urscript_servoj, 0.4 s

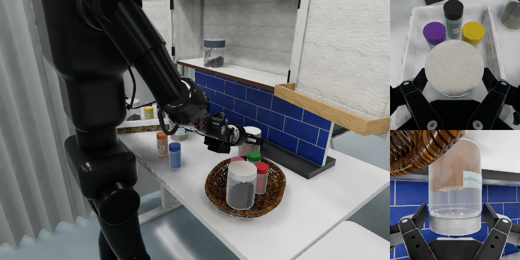R joints 23 -17 34 57 50 13 8, 472 -199 88, 87 28 -41, -30 95 0, 86. L joints 5 72 -29 -95 -66 -21 -3, 246 368 98, 64 -28 -71, -41 -91 0, 87. Camera -215 -819 519, 53 75 -41, 82 -58 0
servoj([0.4030, -0.2931, 0.5889, 0.9984, 0.8749, 0.2351, 0.1480]) # right
rq_move(3) # right
servoj([0.0891, 1.2643, -0.5114, -1.6542, -1.1451, -0.3663, -0.0522]) # left
rq_move(1) # left

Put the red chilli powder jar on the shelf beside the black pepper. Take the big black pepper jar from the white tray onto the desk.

servoj([0.4449, -0.2434, 0.5891, 0.9069, 0.8802, 0.2450, 0.1172]) # right
rq_move(118) # right
servoj([0.0539, 1.2098, -0.5156, -1.6199, -1.1217, -0.3313, -0.0557]) # left
rq_move(119) # left
